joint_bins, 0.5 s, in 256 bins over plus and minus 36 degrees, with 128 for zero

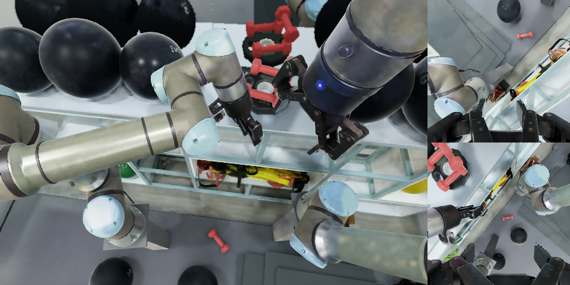R joints 140 -113 59 -44 -90 -66, 28 -124 1268, 8 10 -99, -88 -46 -11, 87. L joints 15 -98 102 -110 -110 -16, 170 -101 988, -26 -33 -91, 83 41 -38, 50. Camera -172 19 1629, 46 -1 -89, -7 -100 -2

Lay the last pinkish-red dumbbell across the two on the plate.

128 128 128 128 128 128 255 128 127 130 129 126 131 146
